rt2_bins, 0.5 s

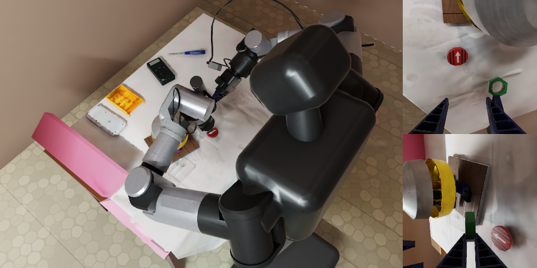R 392 -180 122, 26 76 -59, -2 -61 -79, 11. L 347 -87 164, 13 -35 -93, 95 -24 22, 46. Camera -42 415 1153, 32 -39 -86, -78 -62 -1

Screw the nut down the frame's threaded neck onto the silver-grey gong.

0 107 155 135 162 119 149 255 128 128 128 128 128 128 137
